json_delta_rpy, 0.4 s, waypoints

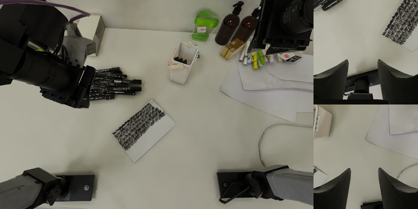R 325 -265 281, 56 -10 -82, -14 -99 3, 44. L 227 207 198, 28 -9 -95, -36 -93 -1, 47. Camera 53 0 564, 39 -1 -92, -2 -100 1

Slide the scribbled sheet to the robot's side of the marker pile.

{"right": {"position": {"x": 54.1, "y": 79.3, "z": -37.2}, "rotation": {"roll": -0.6, "pitch": -6.6, "yaw": -11.7}}, "left": {"position": {"x": -42.9, "y": -118.6, "z": -98.0}, "rotation": {"roll": 2.4, "pitch": 6.3, "yaw": -15.2}, "grip": 0.52}}
